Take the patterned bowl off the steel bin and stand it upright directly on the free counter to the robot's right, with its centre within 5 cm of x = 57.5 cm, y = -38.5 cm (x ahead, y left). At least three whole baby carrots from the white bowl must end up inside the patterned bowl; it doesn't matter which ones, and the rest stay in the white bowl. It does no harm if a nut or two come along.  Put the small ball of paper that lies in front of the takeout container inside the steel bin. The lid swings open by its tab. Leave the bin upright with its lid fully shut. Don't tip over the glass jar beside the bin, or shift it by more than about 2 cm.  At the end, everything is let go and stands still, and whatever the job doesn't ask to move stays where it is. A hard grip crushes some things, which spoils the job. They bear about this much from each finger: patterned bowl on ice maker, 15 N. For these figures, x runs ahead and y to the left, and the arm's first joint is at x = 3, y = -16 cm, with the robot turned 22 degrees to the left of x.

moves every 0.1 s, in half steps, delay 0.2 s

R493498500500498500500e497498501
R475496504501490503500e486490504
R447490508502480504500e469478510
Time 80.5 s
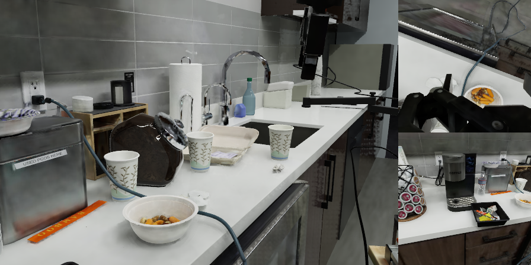C512 R545513413495598520480519404088e666462375

R411484511505468507500e447466516
R377480517507456508500e424452523
R346480519508446509500e400444530
R321482522511438509500e378440536
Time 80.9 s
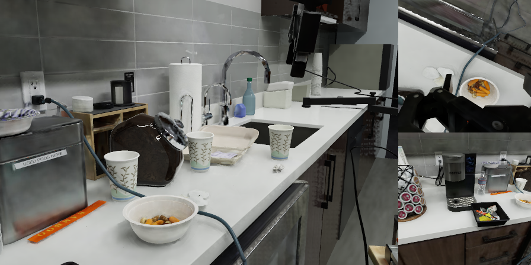C512 R533511414487597521494521402088e659458377

R299486525516430509500e360440539
R283492525519426511500e343446544
R271498525524422511500e333454545
R265506524527422513500e323466546
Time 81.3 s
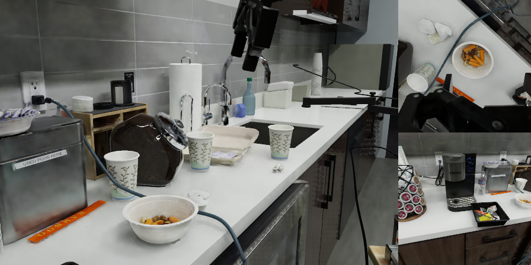C512 R509509416474594522522528406088e646452381

R263516523531422514500e320480544
R268524521534422513500e319494541
R278532517536426514500e323506539
R291538514539430513500e331518537
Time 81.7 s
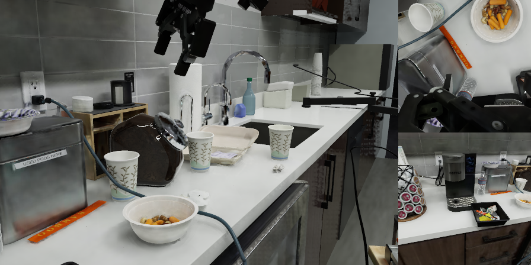C512 R476510417457588521552543426088e623448386

R308542509539436513500e343528532
R328542507536442514500e358534526
R352540505534450513500e377538521
R377536505531458511500e398536517
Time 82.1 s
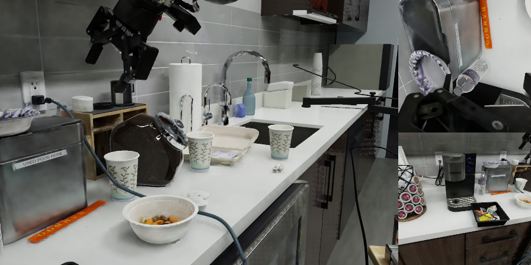C512 R448517418444581519569558456088e601450391

R405528505525466510500e421532512
R434516503519476507500e445524507
R461506503513486505500e468514503
R480498502508492502500
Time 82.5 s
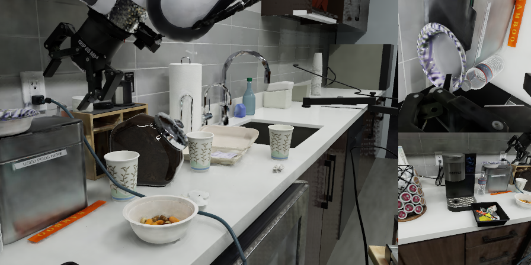C512 R432523418437575517572566477088e588454393

R491494504506496501500
R495494504
R497498505
R498500503
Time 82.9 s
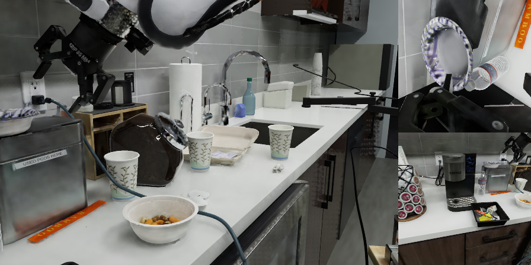C512 R431522418436574518572567479088e585455393

hold
hold
hold
hold
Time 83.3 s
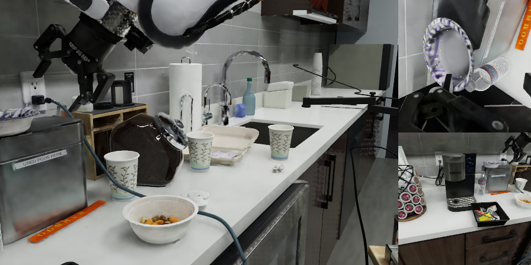C512 R431522418436574518572567481088e585455393

hold
R483506502499500502471
R467512504499500502471
R455518506499500502475
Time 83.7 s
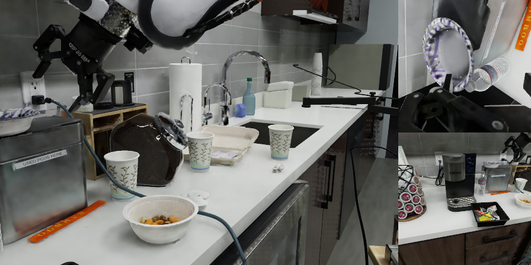C512 R430523418436574518572567481085e584456393

R447522508500500500485
R447528508500500500487
R448534509500500500492
R456532509500500500494
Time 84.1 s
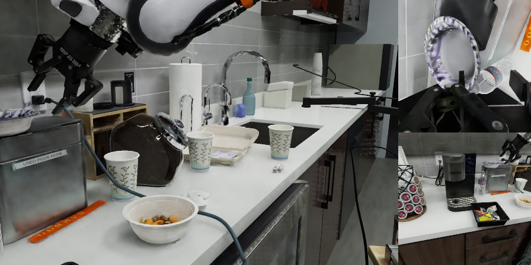C512 R425526419435574518572567481058e580459394

R463528509
R470522508
R475516507
R478516506
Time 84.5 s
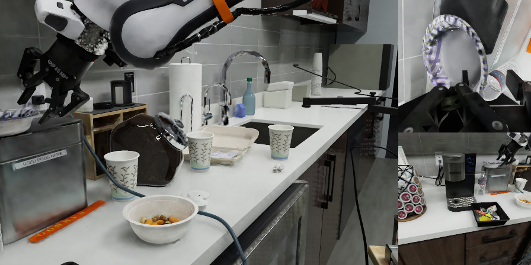C512 R419531420436574518572567482052e574462395

R478514506
R484510504
R484510504497500501472
R485510505497500501472
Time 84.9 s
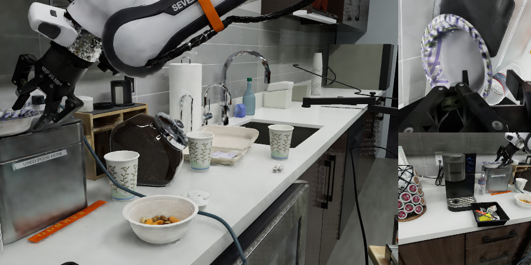C512 R416533421436574519572567482052e571465395

R488508505497500501476
R488510505497500501485
R487512506497500501495
R490508506
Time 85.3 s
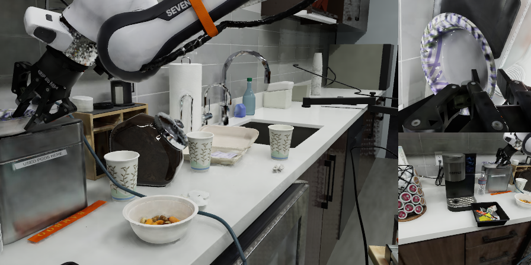C512 R415535421436574519572567482024e569466395

R493506505
R495502504
R498500503
R500498504
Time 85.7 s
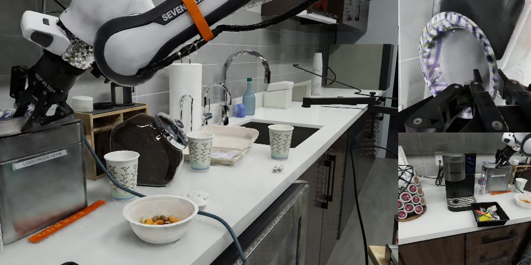C512 R413536421436574519572567483024e568467396

hold
hold
hold
R500502496
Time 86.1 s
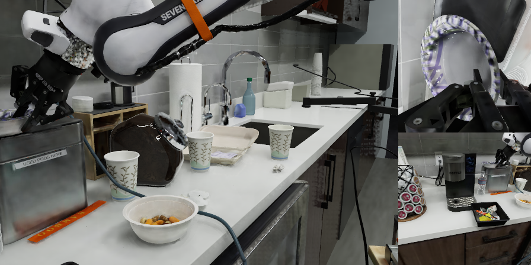C512 R413536423436574518572567482024e567468396

R500502496
hold
hold
hold
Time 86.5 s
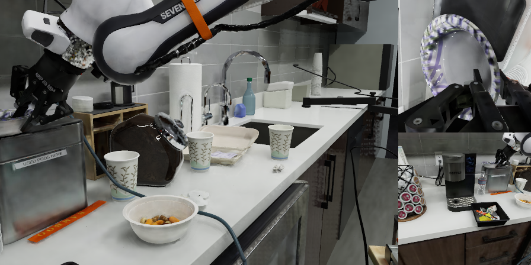C512 R413536422435574518572567481024e567468396

hold
R500500500500500500486
R500500500500500500486
R501500498500500500489
hold
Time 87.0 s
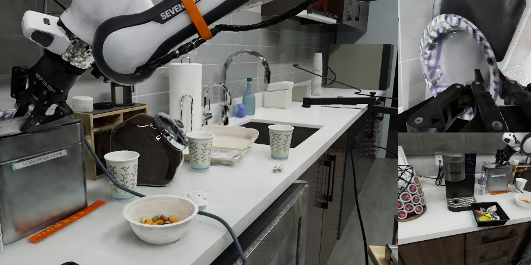C512 R413536422435574518572567481011e567468396

hold
hold
hold
hold
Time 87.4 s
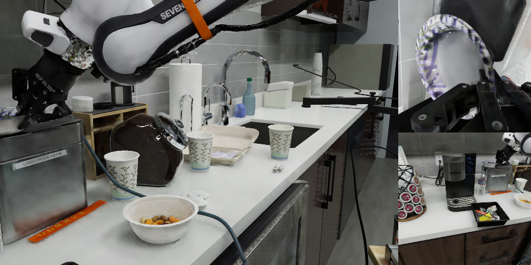C512 R413536422435574518572567481010e568467396

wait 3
R505484499
R506470497
R510454494
R516440493
R520444493
R525452493
R521470496
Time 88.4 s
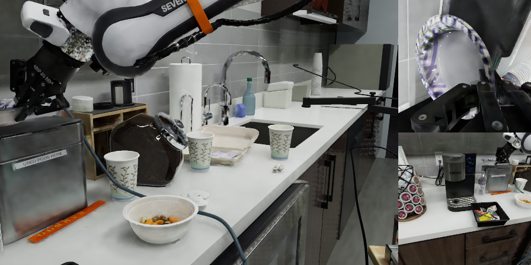C512 R413529421433572518570569482010e569466396

R520484498499502495500
R517494498500502493500
R517498498500502493500
R517498498500502493500
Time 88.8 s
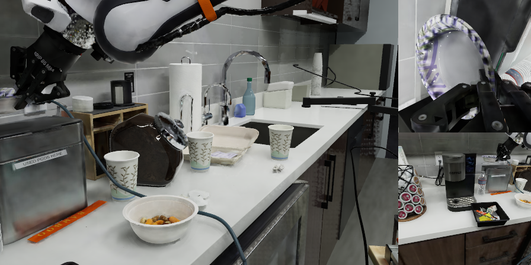C512 R413526421433572518570569482010e570465395

R514496499
R513494498
R508494498
R505496499
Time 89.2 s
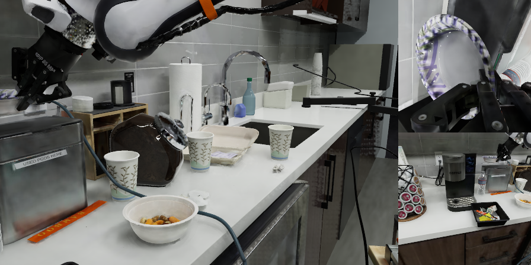C512 R415526421435574518572567481010e571465395

hold
hold
R501504503
R499504502
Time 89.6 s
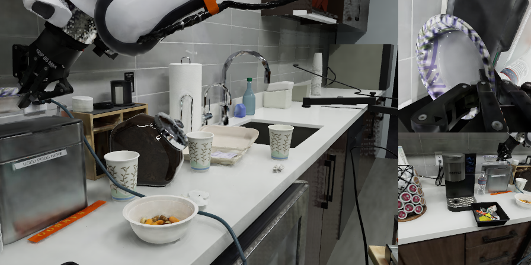C512 R415525420436575518572567481010e572464395

R499504502
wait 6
R520500505499506502500
R541502510499510502500
R568500514501516503500
R591496518503520502500
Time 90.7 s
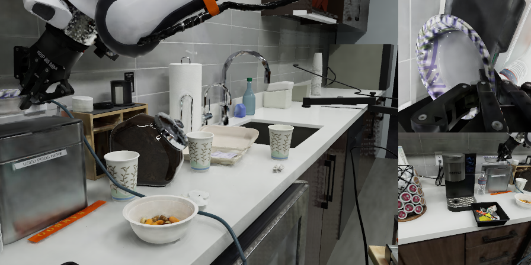C512 R417527421437575519572566479010e573463395

R601492517503520502500
R609492515502520501500
R615492513501520503500
R617494514501520503500
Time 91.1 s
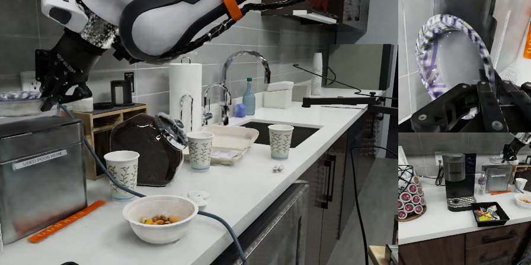C512 R429527426440575527569566470010e581458393

R587494506501514503500
R586494503501514503500
R587492506501516503500
R598494510503518502500
